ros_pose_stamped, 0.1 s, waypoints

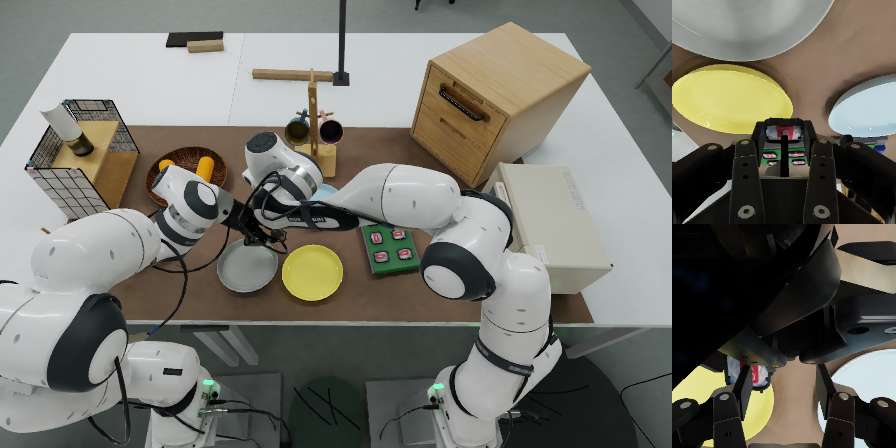R 420 134 118, -1 -1 -100, 100 3 -1, 53. L 391 153 116, 2 -64 -76, 100 3 0, 37. Camera -156 -12 1037, 53 -2 -85, -1 -100 2
right_pose: {position: {x: 0.4200, y: 0.1338, z: 0.1180}, orientation: {x: 0.698, y: 0.716, z: -0.006, w: 0.001}}
right_gripper: {position: 0.0529}
left_pose: {position: {x: 0.3906, y: 0.1531, z: 0.1161}, orientation: {x: 0.656, y: 0.673, z: -0.239, w: 0.246}}
left_gripper: {position: 0.0368}

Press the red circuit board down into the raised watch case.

right_pose: {position: {x: 0.4200, y: 0.1337, z: 0.1181}, orientation: {x: 0.700, y: 0.714, z: -0.003, w: 0.002}}
right_gripper: {position: 0.0523}
left_pose: {position: {x: 0.3909, y: 0.1515, z: 0.1182}, orientation: {x: 0.658, y: 0.672, z: -0.239, w: 0.244}}
left_gripper: {position: 0.0000}
